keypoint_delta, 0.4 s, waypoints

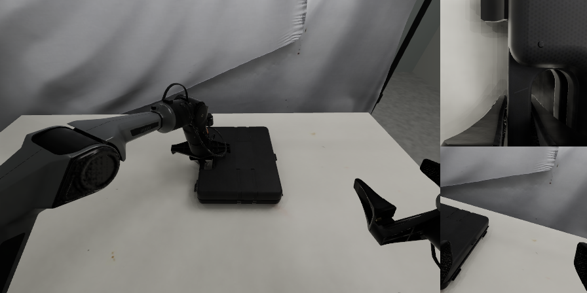R 260 260 210, -15 11 98, 96 -20 17, 100. L -61 474 462, 2 96 26, 100 -2 -2, 14. Camera 489, -1 67 74, 100 2 0

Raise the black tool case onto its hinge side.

R493495524503532493483482505 L516481452462504490493502476
